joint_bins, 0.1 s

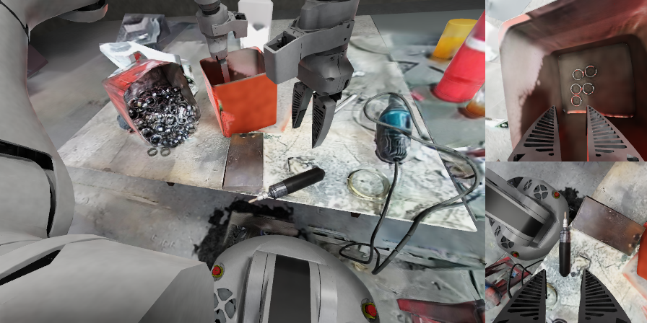R joints 86 -20 -115 -111 52 -36 68, 388 8 218, 0 0 -100, 81 59 0, 65. L joints -68 26 133 -57 -49 42 -56, 725 308 178, 32 9 -94, -85 -41 -33, 53. Base. Head 15 50. Camera 33 39 520, 62 23 -75, 23 -97 -10

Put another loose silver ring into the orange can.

128 128 128 128 128 128 128 142 115 140 128 107 124 134 132 115 128 128 128 128 128
